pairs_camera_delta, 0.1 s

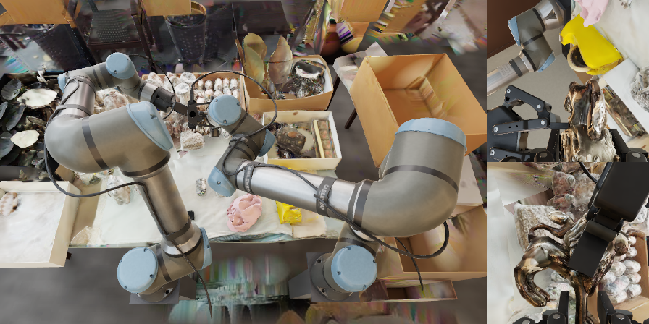R -112 -156 979, -24 -9 97, 0 -100 -10, 29. L -153 -156 986, 90 44 7, -3 -8 100, 47. Camera 1032, 1 -48 -88

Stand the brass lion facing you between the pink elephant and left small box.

R: position x=+3 y=+1 z=-9 grip=+6 | L: grip=-41
